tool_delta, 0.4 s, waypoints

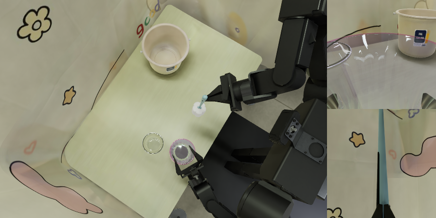R 128 684 164, -83 55 -10, 12 0 -99, 1. L 78 993 11, -48 7 88, 88 -2 48, 75. Camera 1167, 0 98 19, 100 0 0

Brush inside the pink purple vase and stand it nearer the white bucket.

R501499500500500500499 L526583566469506503459
